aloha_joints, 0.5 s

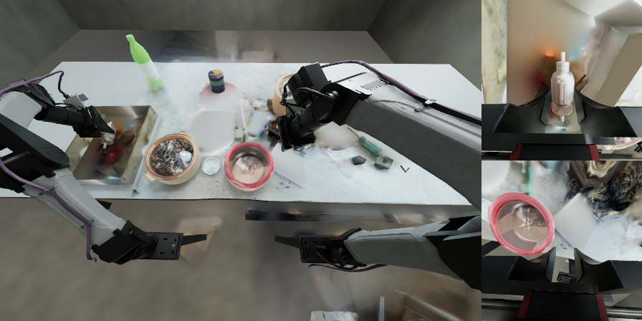R joints 26 94 83 -58 4 10, 313 -164 157, 35 9 -93, 26 -97 0, 40. L joints 40 139 125 -55 20 16, 434 612 65, 49 -4 -87, 29 -94 20, 47. Camera 47 -3 563, 46 1 -89, 2 -100 0
[0.702, 2.424, 2.183, -0.953, 0.351, 0.283, 0.54, 0.454, 1.645, 1.452, -1.018, 0.071, 0.181, 0.46]

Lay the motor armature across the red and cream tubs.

[0.646, 2.275, 2.271, -1.153, 0.439, 0.522, 0.04, 0.454, 1.645, 1.452, -1.018, 0.071, 0.181, 0.45]
